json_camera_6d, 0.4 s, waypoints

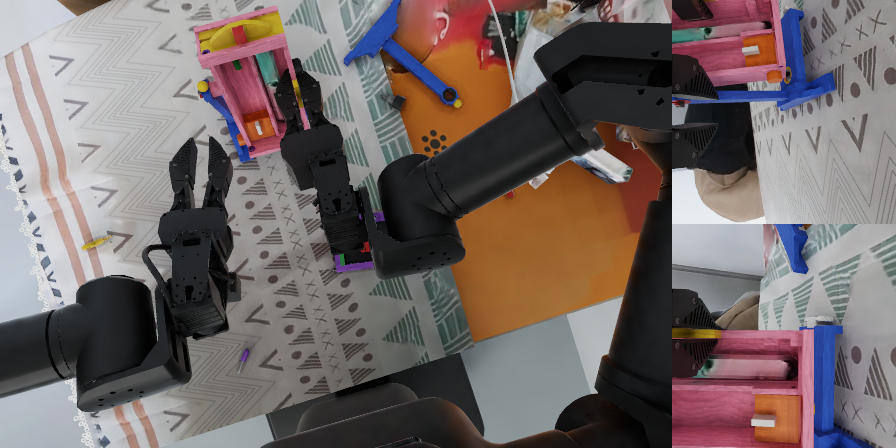R -61 -212 650, -23 -85 47, -96 26 0, 7. L -191 -107 634, -11 -85 52, -99 9 -6, 23. Camera 808, 1 1 -100
{"right": {"position": [-0.061, -0.212, 0.650], "rotation": [0.121, 0.456, 0.882, -0.965, 0.263, -0.004], "gripper": 0.007}, "left": {"position": [-0.191, -0.107, 0.634], "rotation": [-0.005, 0.520, 0.854, -0.994, 0.090, -0.061], "gripper": 0.023}}

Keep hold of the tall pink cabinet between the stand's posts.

{"right": {"position": [-0.061, -0.212, 0.650], "rotation": [0.121, 0.456, 0.882, -0.964, 0.265, -0.004], "gripper": 0.000}, "left": {"position": [-0.139, -0.117, 0.645], "rotation": [0.109, 0.451, 0.886, -0.966, 0.259, -0.013], "gripper": 0.023}}
